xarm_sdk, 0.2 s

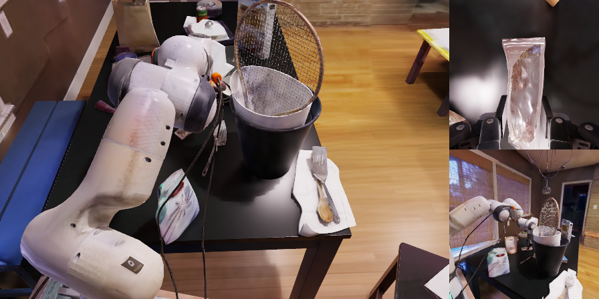R 701 33 56, -16 11 -98, 53 85 1, 37. Camera -227 -269 903, 69 13 -71, 19 -98 0
arm.set_servo_cartesian([701.5, 33.4, 56.1, 179.5, -11.3, 148.3])
arm.set_gripper_position(354)

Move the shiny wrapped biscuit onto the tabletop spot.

arm.set_servo_cartesian([664.9, 15.8, 50.1, 180.2, -11.3, 150.2])
arm.set_gripper_position(2)
